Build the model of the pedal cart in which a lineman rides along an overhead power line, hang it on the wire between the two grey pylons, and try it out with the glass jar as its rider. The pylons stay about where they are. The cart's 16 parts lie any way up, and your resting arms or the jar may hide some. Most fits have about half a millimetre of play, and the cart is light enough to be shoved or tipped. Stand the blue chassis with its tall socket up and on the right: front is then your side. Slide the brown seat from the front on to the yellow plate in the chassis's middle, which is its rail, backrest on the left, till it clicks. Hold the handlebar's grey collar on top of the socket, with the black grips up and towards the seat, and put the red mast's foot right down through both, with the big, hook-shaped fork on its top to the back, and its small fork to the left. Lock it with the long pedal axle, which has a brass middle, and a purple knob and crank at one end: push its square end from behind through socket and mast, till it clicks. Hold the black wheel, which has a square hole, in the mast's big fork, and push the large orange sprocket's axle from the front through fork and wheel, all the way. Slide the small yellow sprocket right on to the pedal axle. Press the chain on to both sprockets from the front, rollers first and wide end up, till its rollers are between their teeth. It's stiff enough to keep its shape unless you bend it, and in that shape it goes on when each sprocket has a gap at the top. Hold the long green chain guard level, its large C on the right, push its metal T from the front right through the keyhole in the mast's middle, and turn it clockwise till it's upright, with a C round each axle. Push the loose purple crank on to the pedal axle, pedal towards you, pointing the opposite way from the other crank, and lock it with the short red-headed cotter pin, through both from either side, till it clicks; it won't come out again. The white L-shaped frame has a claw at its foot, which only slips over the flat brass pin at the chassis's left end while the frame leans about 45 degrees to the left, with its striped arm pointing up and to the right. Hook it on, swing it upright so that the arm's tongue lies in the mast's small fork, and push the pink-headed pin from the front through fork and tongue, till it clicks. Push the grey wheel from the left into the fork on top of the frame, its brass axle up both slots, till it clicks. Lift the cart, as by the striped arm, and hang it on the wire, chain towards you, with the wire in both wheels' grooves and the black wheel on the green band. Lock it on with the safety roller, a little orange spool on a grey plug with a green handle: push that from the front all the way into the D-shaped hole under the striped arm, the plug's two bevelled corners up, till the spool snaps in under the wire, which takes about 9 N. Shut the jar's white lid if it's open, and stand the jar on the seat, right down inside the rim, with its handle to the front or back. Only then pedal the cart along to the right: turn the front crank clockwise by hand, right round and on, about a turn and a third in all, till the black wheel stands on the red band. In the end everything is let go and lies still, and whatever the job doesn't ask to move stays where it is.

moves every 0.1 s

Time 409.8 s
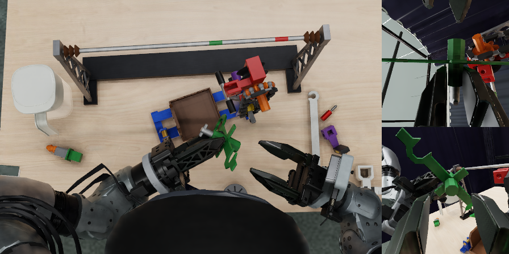C579 R523653271413473541534527590038e571635222 L512652278586478546494585552014e442631253

L503493498501502497490
L503494497501501497490
L503494498501501497490
L502495498
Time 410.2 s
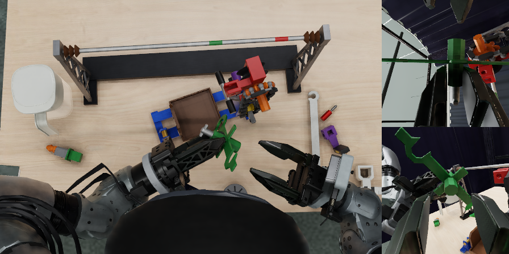C579 R523653271413473541534527590038e571635222 L512652278586478546494585552014e442630253

L502494498
L503494498
L503495498
L503494498
L503495498
L503495498
L502495499
L502494499
L502494498
L502495498
L503495498
L503495498
L502495498
L502495499
L502494499
L502495498
L502495499
L502495499
L502495499
L502495499
L503494498
L502495498
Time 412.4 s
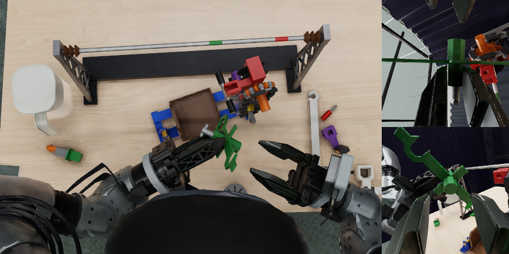C579 R523653271413473541534527590038e571635222 L512651278586477546495585552014e442631253

L502496498
L502497499
L502497499
L502497499
L502497499
L502497499
L502497499
L501498499
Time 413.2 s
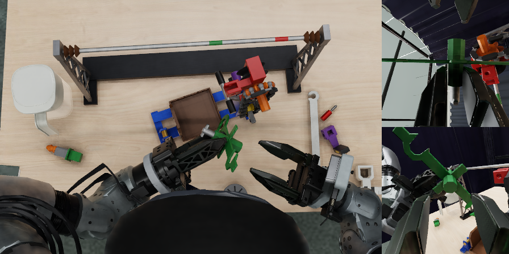C579 R523653271413473541534527590038e571635222 L512651278586476546496585552014e442631253

L501498499
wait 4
R493499503499499501500
R487498506
R488499504498499501500
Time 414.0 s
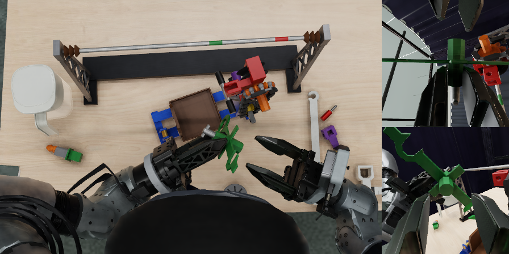C579 R521653273413472541534528590038e570636223 L513650278586475545497585553014e442631253

R488498502
R488497502
R488497502
R490497502
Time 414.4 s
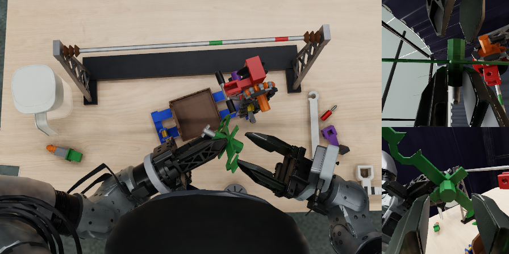C579 R518652274413472542534529589038e570636224 L513650278586475545497585553014e442631253

R491497502
R490497502
R491497501
R493498500
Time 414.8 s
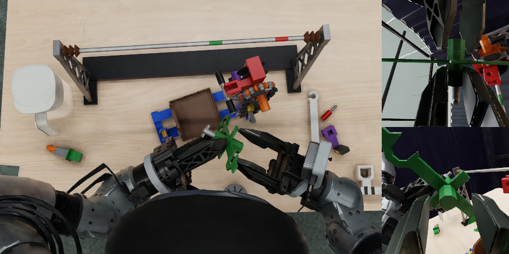C579 R515651276413473542534529589038e569636224 L513650278586475545497585553014e442631253

R494498500
R495498500
R497498500
R498499499500499501461
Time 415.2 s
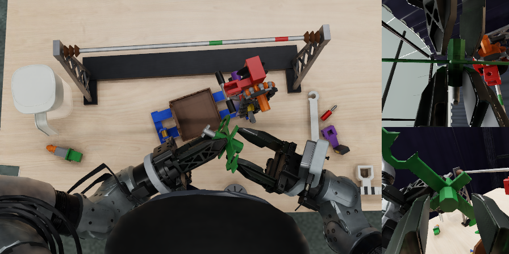C579 R515651276413473542534529589031e569636225 L513650278586475545497585553014e442631253

R498499499500499501461
R498499499500499500476
R499500501500500500485
R499499500500500500485
R500500500500500500485
R499500500
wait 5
L500500500500500500520
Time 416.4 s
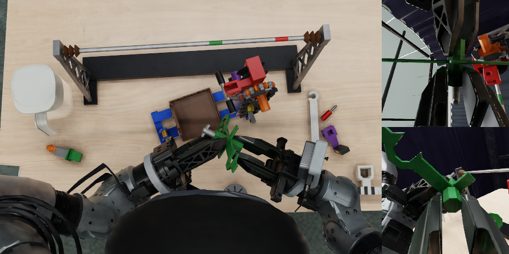C579 R514651275413472541533529590016e569636225 L513650278586475545496585553016e442631253

L500500500500500500520
L500500500500500500514
hold
hold
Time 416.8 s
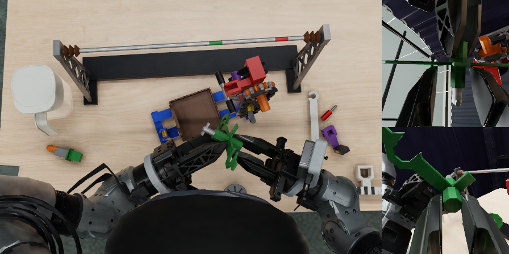C579 R514651276413472541533530590016e569637225 L513650277586475545497585553032e442631253

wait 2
L499501500
L498501500
L494502498
L491504496
L485506493
L482507491
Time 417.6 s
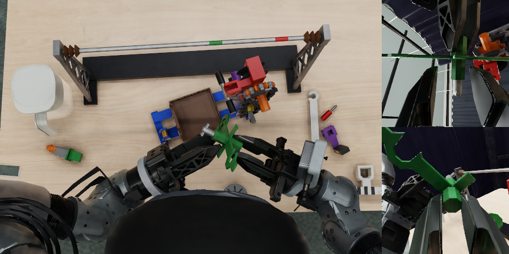C579 R514651275413472541533530590015e569637225 L510650276586474545498585553032e441630252

R510502492499504493490 L483507491
R519504485499508486490 L487507493
R521502481501510483490 L492505496
R518500485503511483490 L495505498
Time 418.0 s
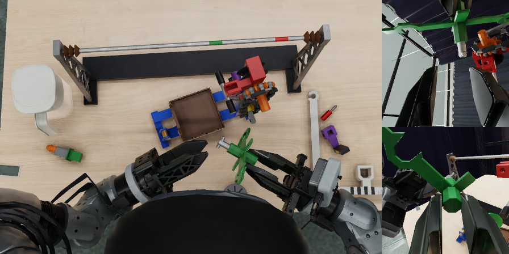C579 R521654270414489549546525585016e575630218 L506651274586474544498584554032e439630250

R516500489504512482490 L497504499
R515501491504512482490 L497504499
R513502494506512483490 L491502502497497504500
R512504497506513483490 L486499504496495506500
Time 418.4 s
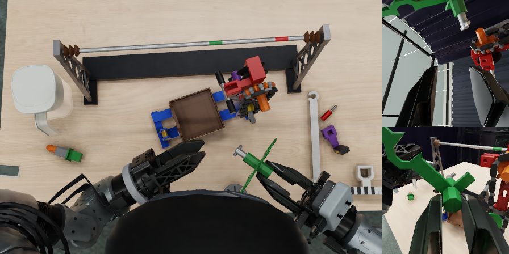C579 R525655267420503560560511579016e579623212 L505651274586475545497585553032e438629249

R510506499507513482490 L480493508493492511500
R509507500508513482490 L479489510491490514500
R508508503509512482490 L480488511489488515500
R507509504509512483490 L484489510487488514500
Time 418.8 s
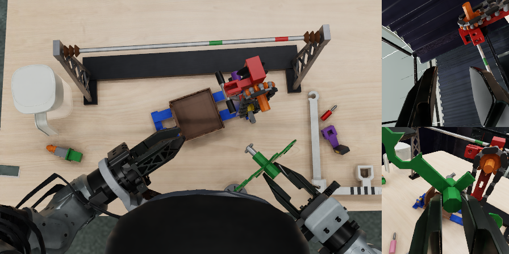C579 R529657267432513573572490569016e579621207 L497648278582493557477586545032e431618248

R506510506510512483490e486508482 L487489511486489514500
R506512507510513483490e483512483 L490489511486489514500
R506513510512513483490 L495491510484490514500
R505514511512511483490 L498493510484490514500
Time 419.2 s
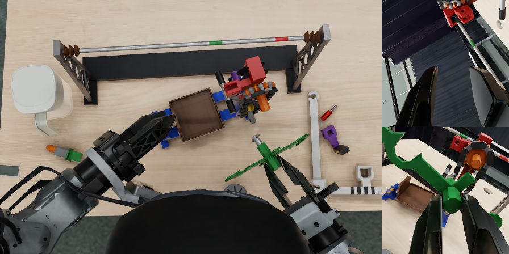C579 R530660271447514584577467554016e573625202 L493643284572516567456586527032e427607246

R503516513512511484490 L501494511483490514500
R503518514512511484490 L503495511483490514500
R501519516513510484490 L505494512483490514500
R500520516514509484490 L508493513484491515500
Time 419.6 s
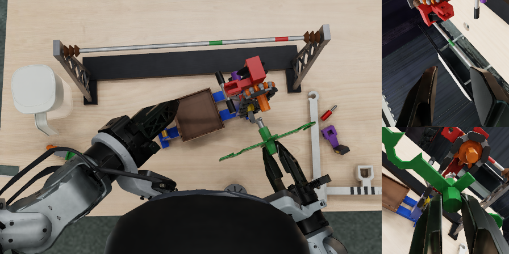C579 R531665278463506593575442533016e566633204 L493644287556548568437577498032e428605246

R499519513511507487490 L515480516488493513500e512538516
R499517509508505490490 L518472520491494513500
R499513504505504494490 L513484517488493516510
R499510502503503496490 L511497515484492517510
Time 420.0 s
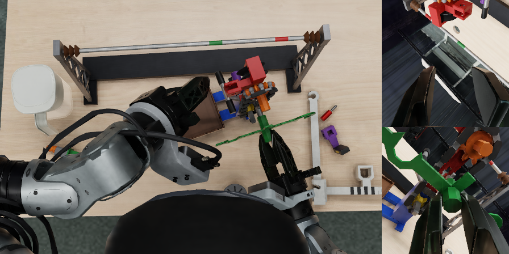C579 R531669282468499595569431522016e561638209 L501636292547561564427568489036e434615255

R499506499 L511505513482492518506
R499504498 L513507512481493518500
R498502497 L515510510481495519500
R498502497 L517510509482496519500
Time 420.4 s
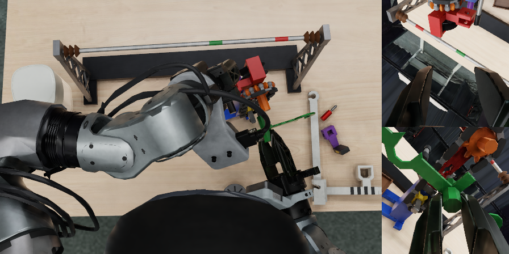C579 R531671283470499595568429521016e561639210 L510636296528582551414545474042e452611270

R499501498 L519511507483497519500e543472519
R499501498 L519510506484497518500e542471514
R498501498 L509509505488497513500
R498501498 L508510503490497511500
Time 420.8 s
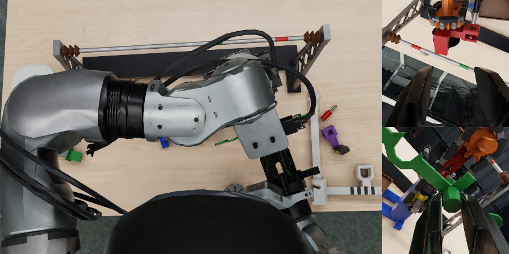C579 R531671283470499595568429521016e561639210 L517639297511592538408523469042e466603275

R499501498 L509506503492498510500
R498501498 L513504502493500510500e527482500
R498501497 L508503504493499508500e521480499
R498501498 L506504502494499507500
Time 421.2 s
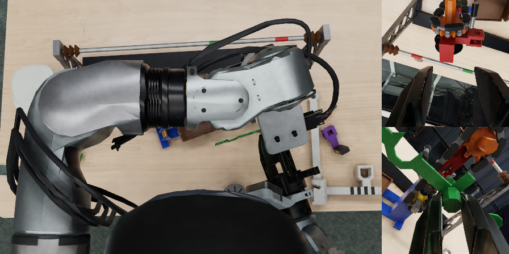C579 R531671283470499595568429521016e561639210 L521641297500595531405510470042e475598275

R498501498 L505505500494498505500
R498501497 L506502501496499504500
R499501498 L505500502497499504500e514487496
R498501498 L505499502497499504500e514485496
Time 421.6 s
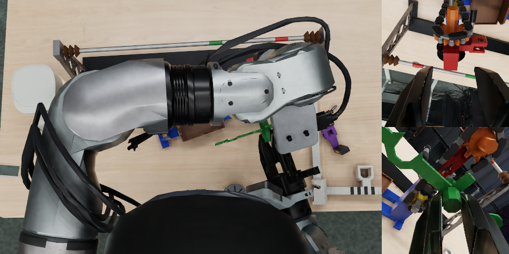C579 R531671283470499595568429521016e561639210 L523642297494596528404503471042e480597274

R498501497 L504501502497498504500
R498501497 L502502501497498502500
R498501498 L500498503
R498501498 L499496503
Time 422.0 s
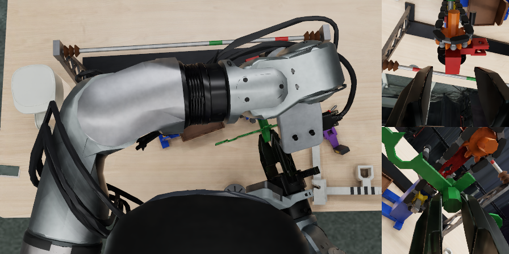C579 R531671283470499595568429521016e561639210 L524644296491596526404499471042e483595273

R499501497 L500496502
R499501497 L500496502
R498501498 L500496502
R498501498 L500496502
R499501497 L500496502
